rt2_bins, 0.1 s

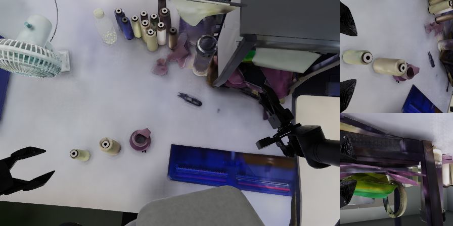R 541 -296 81, 88 47 -9, 8 4 100, 31. L 195 430 182, 44 -63 -64, -82 -57 0, 69. Camera 182 38 980, 25 2 -97, 8 -100 0

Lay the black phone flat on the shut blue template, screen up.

0 129 128 128 128 128 128 172 128 128 128 128 128 128 61
